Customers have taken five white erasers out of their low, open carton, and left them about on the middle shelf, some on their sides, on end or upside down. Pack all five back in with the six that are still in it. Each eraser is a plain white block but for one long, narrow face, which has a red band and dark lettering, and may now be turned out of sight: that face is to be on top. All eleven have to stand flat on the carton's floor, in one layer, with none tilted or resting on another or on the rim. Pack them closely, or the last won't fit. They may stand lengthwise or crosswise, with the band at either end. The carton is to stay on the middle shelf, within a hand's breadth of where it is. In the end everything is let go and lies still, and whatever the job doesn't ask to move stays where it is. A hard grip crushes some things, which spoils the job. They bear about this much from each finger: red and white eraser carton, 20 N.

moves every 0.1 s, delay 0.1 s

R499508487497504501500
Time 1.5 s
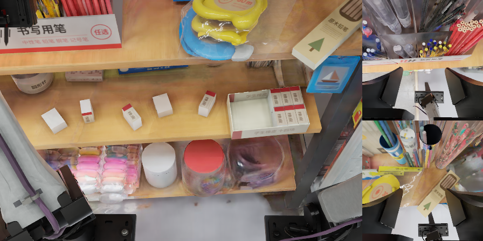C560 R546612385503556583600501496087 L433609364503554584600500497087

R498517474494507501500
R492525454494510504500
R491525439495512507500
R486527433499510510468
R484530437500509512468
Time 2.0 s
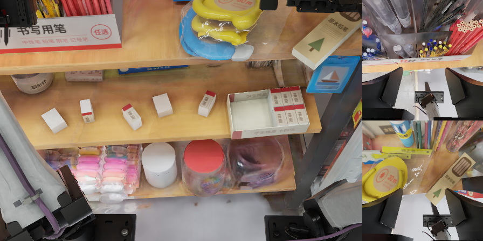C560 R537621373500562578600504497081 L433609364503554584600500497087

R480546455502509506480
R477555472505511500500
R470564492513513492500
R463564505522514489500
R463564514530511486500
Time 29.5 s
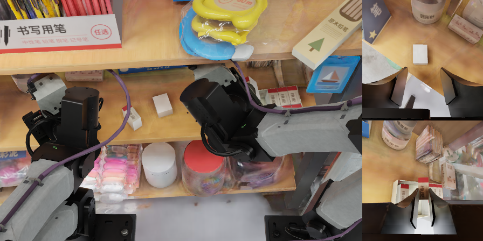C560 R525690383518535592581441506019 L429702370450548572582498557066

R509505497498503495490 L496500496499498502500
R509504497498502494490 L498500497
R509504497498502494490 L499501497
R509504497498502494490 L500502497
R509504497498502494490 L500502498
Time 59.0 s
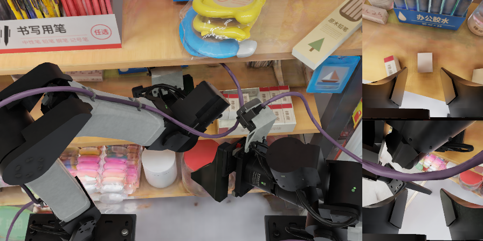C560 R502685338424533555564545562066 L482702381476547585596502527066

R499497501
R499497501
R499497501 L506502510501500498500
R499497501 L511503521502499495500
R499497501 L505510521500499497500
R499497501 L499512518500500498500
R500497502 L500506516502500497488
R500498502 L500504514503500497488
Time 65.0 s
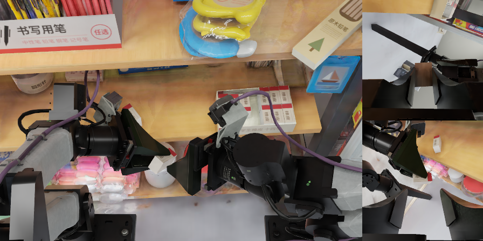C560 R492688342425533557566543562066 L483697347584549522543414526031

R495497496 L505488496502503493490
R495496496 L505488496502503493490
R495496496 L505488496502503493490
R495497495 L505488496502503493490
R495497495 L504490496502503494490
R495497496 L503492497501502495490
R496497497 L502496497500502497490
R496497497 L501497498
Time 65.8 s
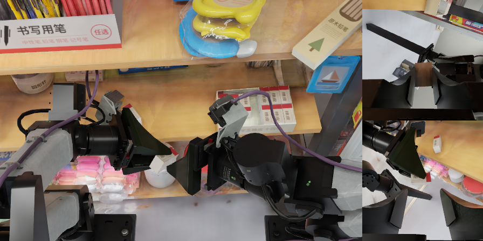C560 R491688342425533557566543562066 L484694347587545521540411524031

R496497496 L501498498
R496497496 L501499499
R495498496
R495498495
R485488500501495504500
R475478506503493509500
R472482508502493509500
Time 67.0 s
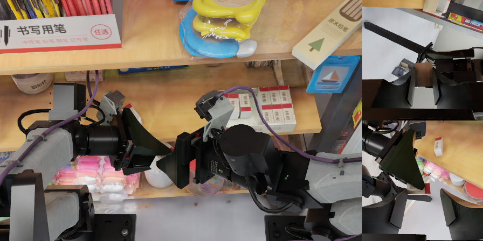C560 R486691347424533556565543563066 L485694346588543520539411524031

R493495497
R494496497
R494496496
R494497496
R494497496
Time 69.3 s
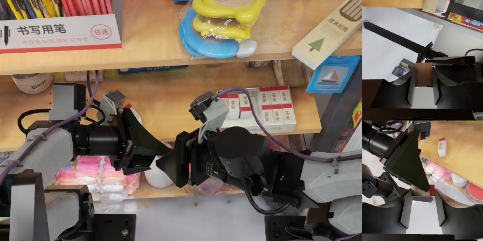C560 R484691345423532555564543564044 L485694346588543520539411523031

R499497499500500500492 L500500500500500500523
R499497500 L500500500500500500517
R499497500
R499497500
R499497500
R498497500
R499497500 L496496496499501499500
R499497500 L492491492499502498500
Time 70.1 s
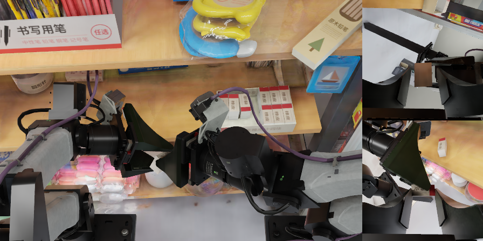C560 R484691345423532555564543564044 L484694346588543520539411523053

R510503499501502497490 L488488490499503498500
R522508498502505493490 L486490486498504498500
R543507521510518489490 L487491483495503498500
R562511545517532483490 L488490482492501497500
R577518558519541477490 L478485491493490500500
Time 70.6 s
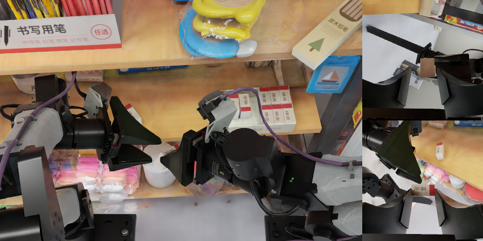C560 R488687347426528562567540562044 L478690348588543523538410521053

R584519562519546473490 L466479503494480503500
R577508556515544476490 L459470512494469501500
R566497551512541480490 L458466513493465498500
R558504540505534481490 L466467507494469495500
R550511533499529482490 L474469505495473492500
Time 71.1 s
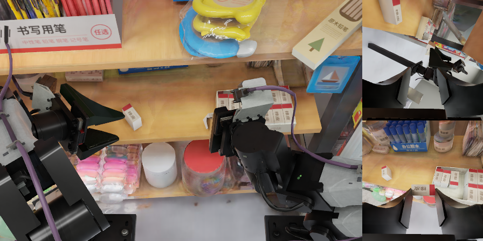C560 R513689367471525592596514526044 L460679357571544555530410532053

R533511523496519487490 L485477501496482492500
R518513515493510490490 L492482499496487492500
R510508507496505494490 L500494496495494493500
R508505502498503495490 L504503494495498495500
R506504499499501496490 L507504494495500495500
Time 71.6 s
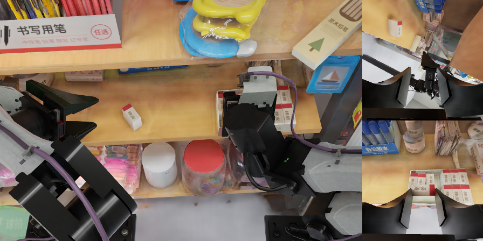C560 R522693375493531595600502506044 L452673359558543570522410537053

R506503499499501496490 L507504494495500495500
R506503499499501496490 L507504494495500495500
R506503499499501496490 L507504494495500495500
R506503499499502496490 L507504494495500495500
R506503499499502496490 L507504494495500495500
R506503499499501496490 L507504494495500495500
R506503499499501496490 L507504494495500495500
R506503499499501496490 L506504494495499495500
R506503499499501496490 L505504495496499496500
R506503499499502496490 L504502496497500497500
R505503499499502497490 L503502498498500498500
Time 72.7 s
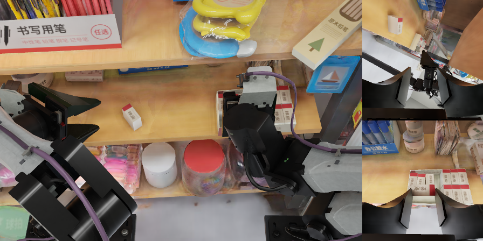C560 R522693374493531595600502506043 L453674358559543569520410539053

R505502500 L502501498
R504500500 L502502498
R504500500 L502502498
R504500500 L502501498
R503500501 L502501498
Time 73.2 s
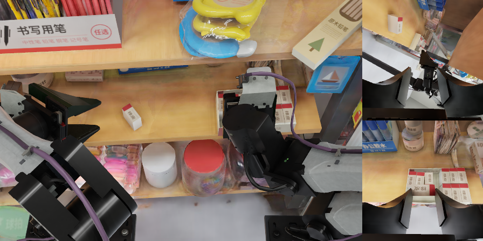C560 R523694374494533594600500506043 L453674358559543568519410539053

R503499501 L502501498
R503499501 L502501498
R503499501 L502501498
R503499501 L502501498
R503499501 L501502499
R503499501 L501502499
R502499501
hold
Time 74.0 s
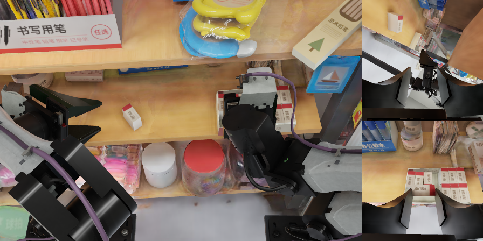C560 R523694374495533594600499506043 L454674358560543568518410540053

hold
hold
hold
R492501501500502503490
R484502501499504506490
R487512500492503504490
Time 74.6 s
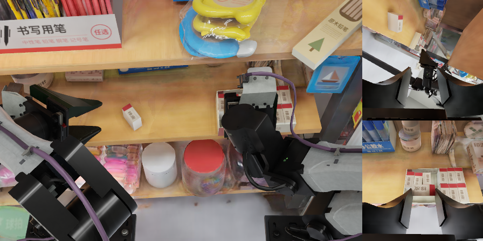C560 R523694375497533594600499504043 L454674358560543568518410540053

R493520499486501502490
R499524498487500503490
R499528497489499504490
R499528494492497501490
R504533491493497498490
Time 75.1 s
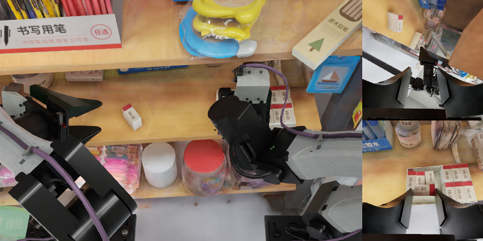C560 R522697376501539592600501499044 L454674358560543568518410540053

R503528490493497497490
R503524490493496497490
R504525488492496496490
R504526487491496496490
R504526488491496496490
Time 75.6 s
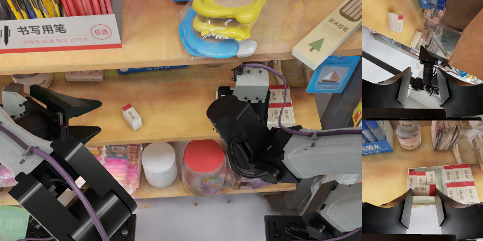C560 R521697377501538592600502498043 L454674358560543568518410541053

R504526488491496496490
R504526487491496496490
R504526488492496496490
R504526488491496496490
R504526487491495496490
R504526487491495496490
R504526488492496496490
R504526488492496496490
R504526488491496496490
R504526487491495496490
R500500500500500500490
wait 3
R498498497498499500490
R497494495
R498496493494498500490
R499499493491498501490
R499501493491497501490
R498504493491497501490
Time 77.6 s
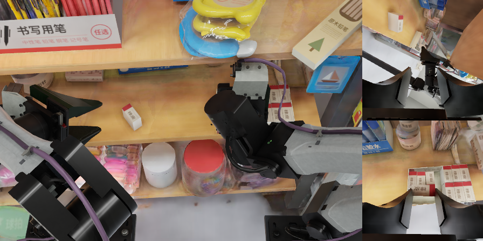C560 R521695377502542591600501498043 L454674358560543568518410541053

R499506493494497500490
R499507494497498499490
R499505496
R498504496
R498504497
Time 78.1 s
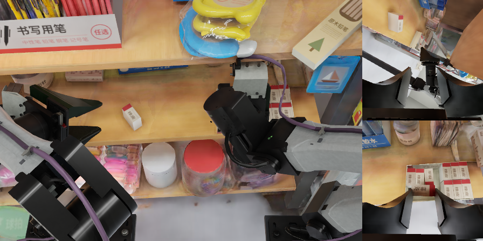C560 R522696376502546589600499499043 L454674358560543568518410541053

R498504496
R499504497
R499504497
R499504497
R498504496
R498504496
R499504497
R499504497
R499504497
R499504497
R496508494498497502490
R493512491497495503490
R495514493498496502490
R498516495499497501490
R499514498
R499514500500499502490
R498514500
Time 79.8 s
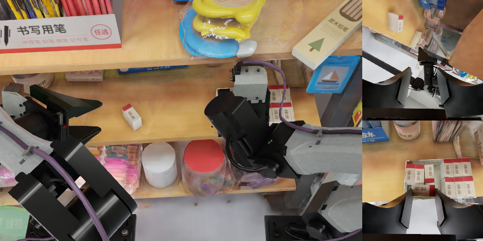C560 R522699375501547588600498500043 L454674358560543568518410541053

R497516500
R499517499500499501490
R500517498
R498509499
R497503500
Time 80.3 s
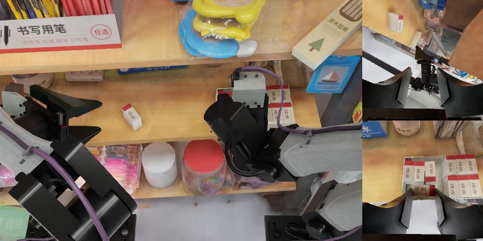C560 R522703375501547588600498500043 L454674358560543568518410541053

R499503499
R499503499
R499503499
R499503499
R499503499
R499503499
R498503499
R499503499
R500503499
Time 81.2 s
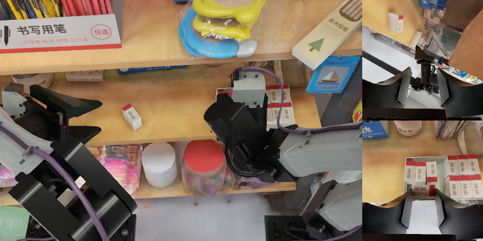C560 R521703375500547589600500501043 L454674358560543568518410541053

R501503499
R501503499
R501503499
R501503498
R501502499499500499514
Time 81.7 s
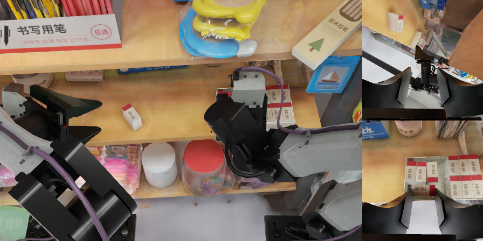C560 R521703375499546589600500501043 L454674358560543568518410541053

R500502499500500500508
R501502499500500500505
R501502499
R502495497499501499505
R503488495499502498506
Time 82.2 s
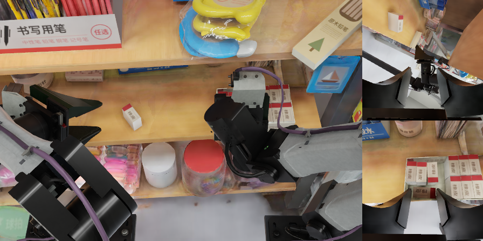C560 R521703375499546589600501501051 L454674358560543568518410541053

R504480488500502498500
R504474482501503499500
R491473479503498499500
R481475478503494499500
R449482484504481497500
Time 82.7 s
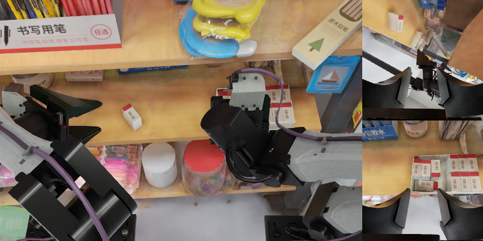C560 R517697370494545589600502506056 L454674358560543568518410541053

R421483490506471496500
R406489497506467499500
R397491499506466503500
R407489507506472508500
R414483514506476512500
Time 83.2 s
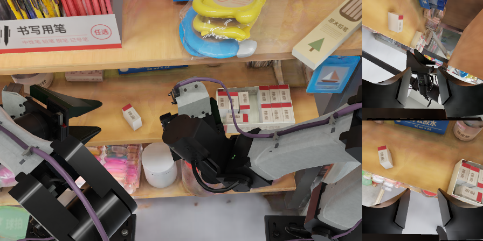C560 R491700367469547583592495538056 L454674358560543568518410541053

R428483517506481512500
R440485517506485510500
R455488516505490508500
R466490514505493506500
R482493508503496503500
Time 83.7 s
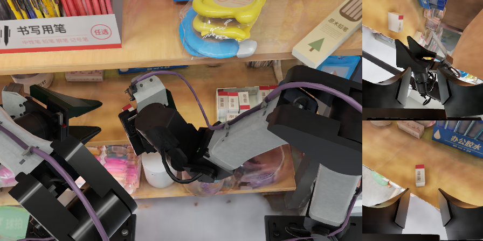C560 R470701372450541576584500555056 L454674358560543568518410541053

R493496502501499501500
R495496501
R495495501
R495495501
R495495501
R495495501
R495495501
R495495501
R495495501
R496496501
R497497501
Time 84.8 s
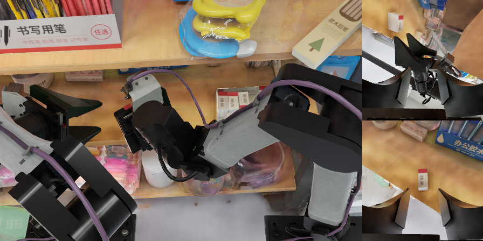C560 R468701373449540576583500556056 L454674358560543568518410541053

hold
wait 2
R490498508502498501500
R481497517503498503500
R480501520503498502500
R484504520502498502500
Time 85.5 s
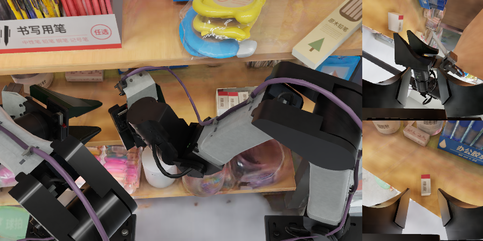C560 R465700375448539576583500556056 L454674358560543568518410541053

R490505516502498502487
R491505514501499502487
R497506506500500500492
R503507500499501499500
R505505498
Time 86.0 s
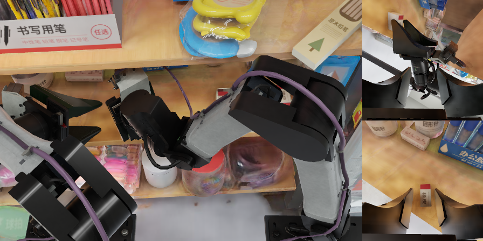C560 R462703380449539576583500556043 L454674358560543568518410541053

R504505498
R504505498
R505505498
R505505499
R505505499
R505505499
R505505498
R504505498
R504505498
R504505498
R505505499
R505505499
R507505498500497499500
R508504498501494500500
R507505497500495500468
R502501499500498500468
R498496500501499501480
R499497500500499501492
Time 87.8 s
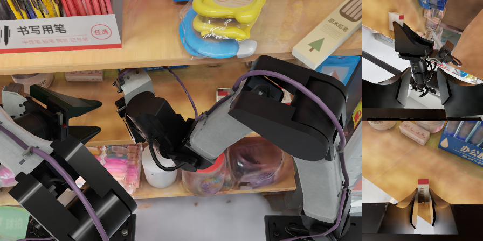C560 R464706379447541575582499558020 L454674358560543568518410541053

R506495496501499497492
R513493492501499492492
R528488496509500481490
R543483501518501470490
R564480506523504459490
R581481510525508450490
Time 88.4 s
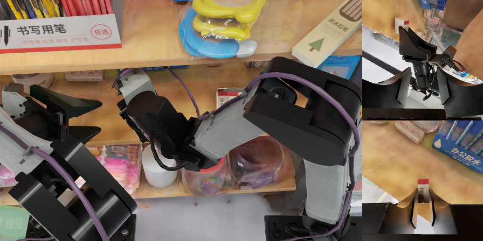C560 R470703379453542578580482558020 L454674358560543568518410541053

R595479515522516452490
R603476517519521456490
R603477515515526465490
R603478514512529472490
R593485509509530484490
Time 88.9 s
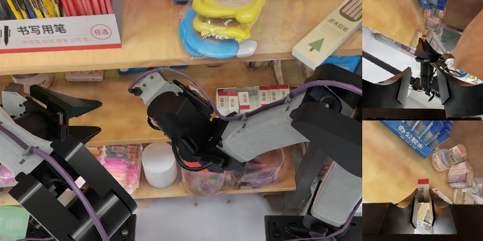C560 R500695383488537592569436535019 L454674358560543568518410541053

R585492505506530493490
R571498504505528501490
R560502503505526507490
R539508503503518510490
R523512503501511512490
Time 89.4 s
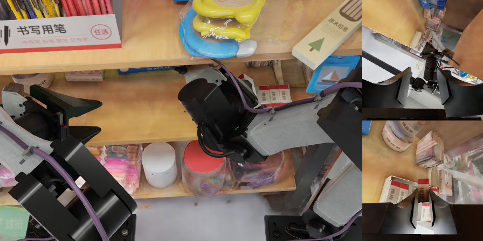C560 R525693387520532593573432508019 L454674358560543568518410541053

R510504502502506508490
R504497501502503504490
R502496500501502502490
R502497499
R502497499
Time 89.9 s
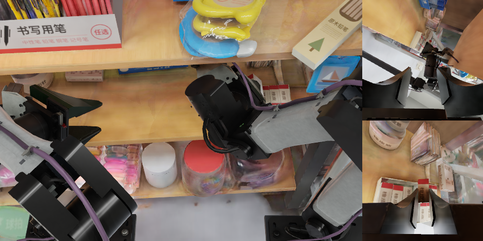C560 R529694388524532592577436502019 L454674358560543568518410541053

R502497500
R502496500
R502496499
R502496500
R502497500
R502496500
R502496499
R502496500
R502496499
R502496500
R506506491500502501490
R510515483499504500490
R507520487499501506490
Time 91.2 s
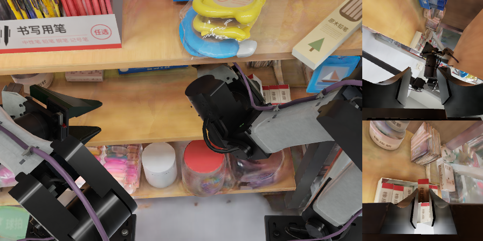C560 R528694387524532592578438501019 L454674358560543568518410541053

R505522494499498512490
R500517498499496517490
R492509501500495523490
R489505500500495525490
R489503498499495526490
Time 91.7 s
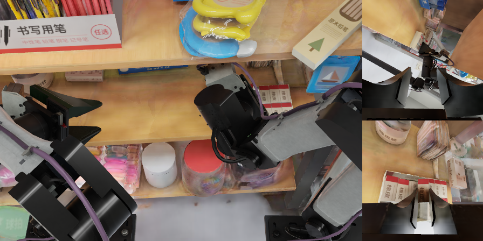C560 R529699386517535592586449504019 L454674358560543568518410541053

R491504497498496526490
R491505497498496527490
R492505497498496528490
R492504497498496529490
R493504497498497529490
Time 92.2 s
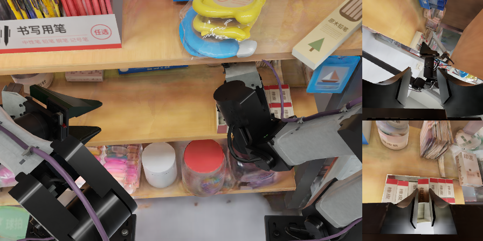C560 R530700386509538592596472503019 L454674358560543568518410541053

R494504497498498528490
R495505497499499523490
R497505496499499519490
R496505496498499511490
R495504496498498506490
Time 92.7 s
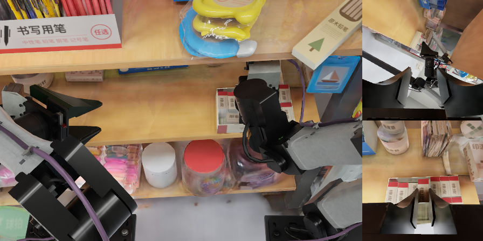C560 R530701386502539592600494500019 L454674358560543568518410541053

R495504496498497503490
R496504496498497503490
R496504497498497503490
R495504496498497503490
R495504496498497502490
R496504496498497503490
R496504497498497503490
R496504496498497502490
R495504496498497502490
R496504496498497502490
R496504496498497503490
R496504497498498503490
R495504496498497502490
R497503497498498502514
R498502499499499501505
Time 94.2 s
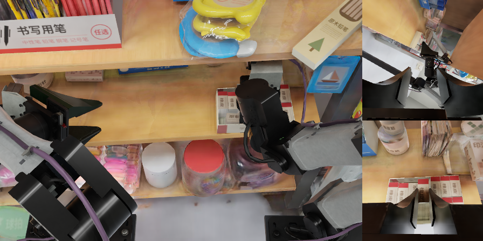C560 R530701386502539592600497500020 L454674358560543568518410541053

R498502499
R497503498
R498497497498499501500
R499491495498500500500
R505495482496502499505
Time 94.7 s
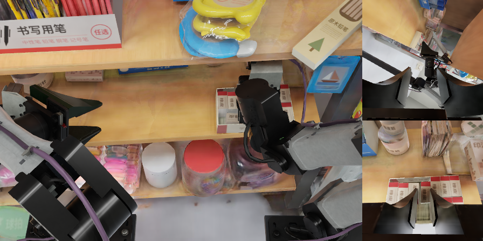C560 R530701386501539592600497500024 L454674358560543568518410541053

R511500470496503498505
R512501461500502499500
R515504455503502499500
R515503458498502498500
R513498467493504498500
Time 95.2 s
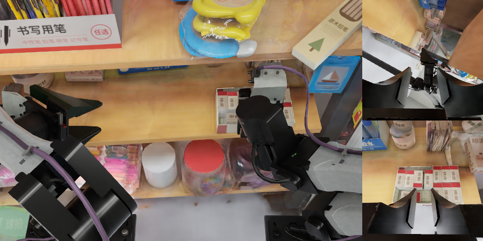C560 R529697377496537593600500504028 L454674358560543568518410541053

R510502475487503498500
R505506478483500499500
R507511483484502498500
R510513487485503498500
R509510492491503498500
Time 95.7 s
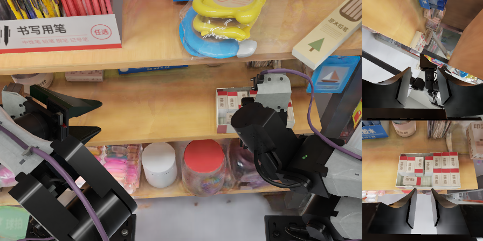C560 R529696367495547588600502504028 L454674358560543568518410541053

R508505496497502498500
R505503497
R504503498
R505503498
R505503498
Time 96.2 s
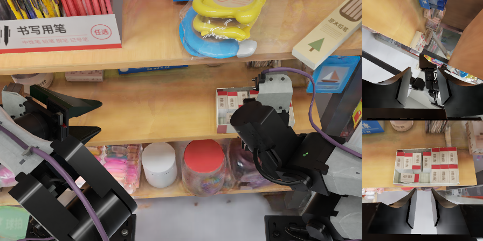C560 R530697366497550586600502503028 L454674358560543568518410541053

R505503498
R505503498
R505503498
R504503498
R505503497
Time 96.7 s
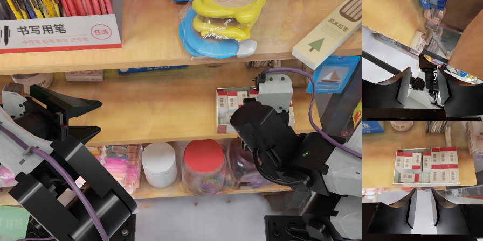C560 R530697366497550586600502503028 L454674358560543568518410541053

R505503498
R505503498
R505504498
R505503498
R505503498
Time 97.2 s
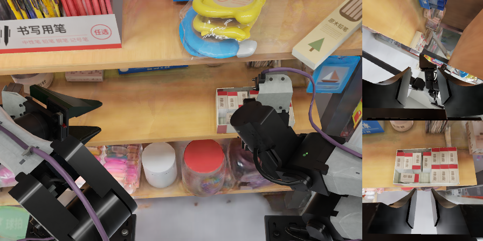C560 R530697366497550586600502503028 L454674358560543568518410541053

R505503498
R505503498
R505503498
R505503497
R505503498
R505503498
R505504498
R505503497
R505503498
done
